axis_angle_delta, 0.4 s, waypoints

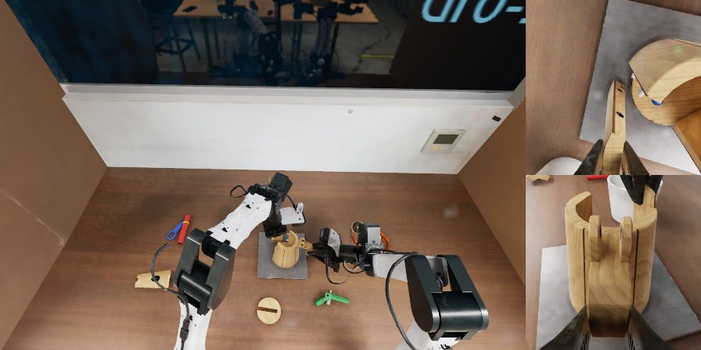R 343 -83 89, 25 90 -36, 96 -27 0, 21. L 403 29 113, 18 -19 -97, -97 -22 -14, 10. Camera -45 70 889, 66 1 -75, 3 -100 1

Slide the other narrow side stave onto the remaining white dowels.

right position: 0.0 0.0 0.0; gripper: 1.6
left position: -0.5 -0.9 0.0; rotation: -0.21 0.89 -0.40 1.2; gripper: 0.0
